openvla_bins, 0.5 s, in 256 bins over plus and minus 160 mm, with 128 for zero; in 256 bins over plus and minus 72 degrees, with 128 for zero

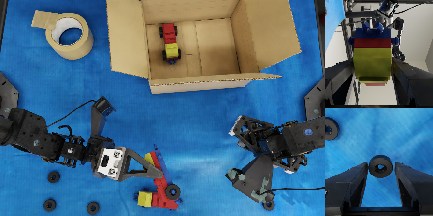R 218 91 631, -1 21 98, -82 -56 11, 27. L -16 124 511, 98 22 -3, 2 -21 -98, 31. Camera 681, 2 -21 -98

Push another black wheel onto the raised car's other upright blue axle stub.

59 123 52 127 127 128 74 128 128 128 128 128 128 89
